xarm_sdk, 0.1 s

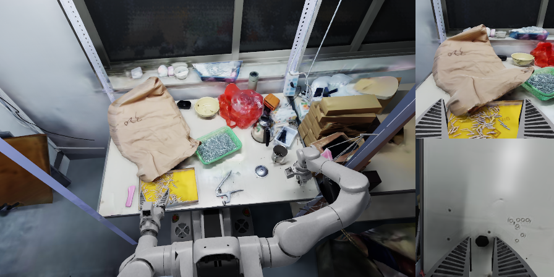R 446 -515 19, 3 -18 -98, 99 17 0, 35. L 361 269 221, 93 2 -37, 2 -100 -1, 119. Camera -136 13 1378, 56 -1 -83, -7 -100 -3
right.set_servo_cartesian([445.9, -515.5, 18.9, 180.0, 10.8, 99.6])
right.set_gripper_position(247)
left.set_servo_cartesian([361.1, 269.4, 220.9, -179.1, -68.0, 0.1])
left.set_gripper_position(840)

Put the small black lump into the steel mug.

right.set_servo_cartesian([446.9, -515.5, 19.6, 179.7, 10.9, 99.7])
right.set_gripper_position(258)
